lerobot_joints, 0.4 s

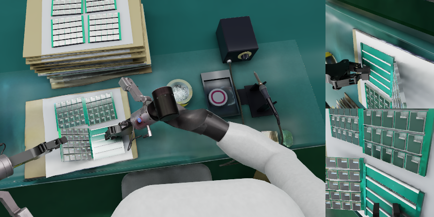R joints 29 11 -56 -87 124 44 -49, 304 170 30, -9 73 -68, 9 -67 -73, 17. L joints 66 61 -45 -112 71 -53 11, 284 310 108, 40 -66 -64, -7 67 -74, 47. Camera 119 23 815, 31 -4 -95, -14 -99 0
{"right_j1.pos": 28.9, "right_j2.pos": 10.8, "right_j3.pos": -56.0, "right_j4.pos": -87.3, "right_j5.pos": 123.5, "right_j6.pos": 43.6, "right_j7.pos": -49.2, "right_grip.pos": 24, "left_j1.pos": 65.7, "left_j2.pos": 61.3, "left_j3.pos": -44.7, "left_j4.pos": -112.3, "left_j5.pos": 71.2, "left_j6.pos": -53.0, "left_j7.pos": 11.4, "left_grip.pos": 66}

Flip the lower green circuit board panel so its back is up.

{"right_j1.pos": 28.7, "right_j2.pos": 10.8, "right_j3.pos": -56.6, "right_j4.pos": -86.8, "right_j5.pos": 123.4, "right_j6.pos": 43.5, "right_j7.pos": -49.8, "right_grip.pos": 26, "left_j1.pos": 66.7, "left_j2.pos": 56.0, "left_j3.pos": -39.8, "left_j4.pos": -112.4, "left_j5.pos": 72.0, "left_j6.pos": -45.8, "left_j7.pos": 23.0, "left_grip.pos": 65}
